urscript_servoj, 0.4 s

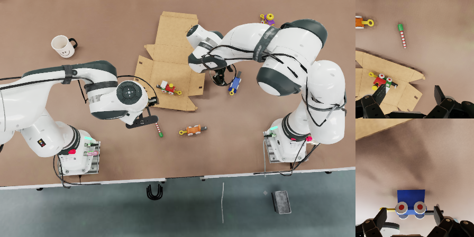R joints 82 32 -36 -121 6 108 -23, 299 -274 61, -29 -58 -76, 89 -45 0, 87. L joints -55 -27 -28 -156 4 131 88, 108 165 220, 26 5 -96, -16 99 1, 89. Camera -255 16 1139, 31 0 -95, -6 -100 -1
servoj([1.4280, 0.5514, -0.6327, -2.1088, 0.1119, 1.8837, -0.4072]) # right
rq_move(6) # right
servoj([-0.9671, -0.4757, -0.4890, -2.7155, 0.0619, 2.2822, 1.5295]) # left
rq_move(0) # left

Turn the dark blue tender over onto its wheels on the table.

servoj([1.4255, 0.5661, -0.6236, -2.1704, 0.1266, 1.9568, -0.4112]) # right
